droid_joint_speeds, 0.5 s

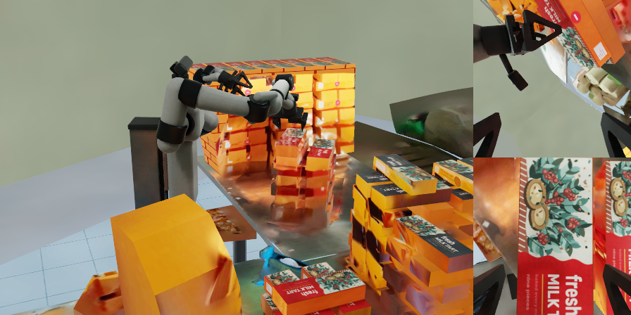R joints -76 -5 -57 -84 68 69 -6, 446 242 395, 13 48 -87, 97 -23 1, 89. L joints 45 45 116 -132 37 -58 -86, 263 332 522, 85 -23 -47, -22 66 -72, 89. Torso joints 684. Base. Camera 300 -1807 1009, -4 94 -34, 100 4 0

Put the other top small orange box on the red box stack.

[-0.01, 0.55, -0.07, -0.45, 0.17, -0.05, 0.05, 0.00, 0.00, 0.00, 0.00, 0.00, 0.00, 0.00, 0.00, 0.01, 0.000, 0.000, 0.000, 0.000]
